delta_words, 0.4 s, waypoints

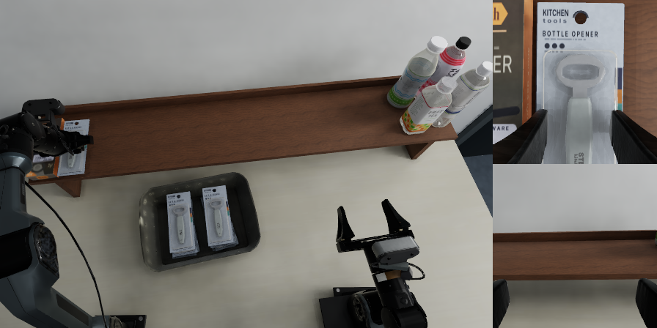R 275 660 226, -17 -1 99, 98 3 17, 100. L -442 717 412, -6 92 38, 99 1 13, 46. Camera 902, 2 89 45, 100 -2 0

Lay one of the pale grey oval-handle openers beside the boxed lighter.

R right 0 L left 3 down 29 away 4 tipnear 1 close 7
